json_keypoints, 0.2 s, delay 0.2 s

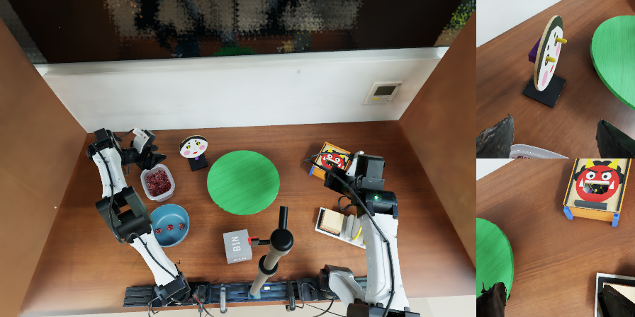R 292 -275 282, 68 2 -74, -30 -91 -30, 60. L 459 337 224, 50 -66 -57, -73 -67 13, 59. Camera -106 41 1012, 55 0 -83, -3 -100 -2
{"right": {"points": [210.7, -277.8, 370.4, 303.6, -239.3, 293.9, 279.9, -311.5, 270.2]}, "left": {"points": [399.4, 416.0, 291.6, 429.8, 310.6, 228.7, 488.1, 363.6, 218.3]}}

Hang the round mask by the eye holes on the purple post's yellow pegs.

{"right": {"points": [197.9, -293.4, 393.6, 282.9, -275.1, 301.7, 263.4, -352.8, 303.1]}, "left": {"points": [274.4, 336.3, 373.7, 337.9, 275.6, 282.8, 351.0, 353.9, 274.7]}}
